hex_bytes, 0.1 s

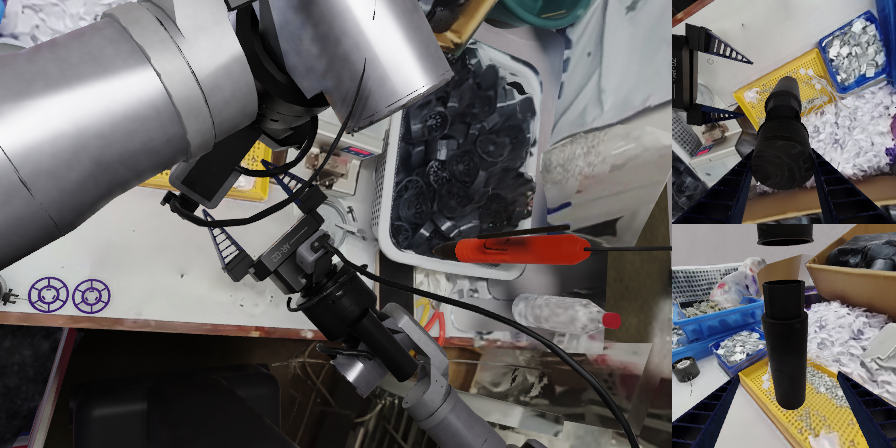R 176 661 86, -67 9 74, 74 0 67, 102. L 124 513 144, 0 100 0, -86 0 51, 55. Camera 803, 43 90 6, 90 -43 0

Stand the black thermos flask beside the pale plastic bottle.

81080187D80080080004480A7FD821800800800DC5
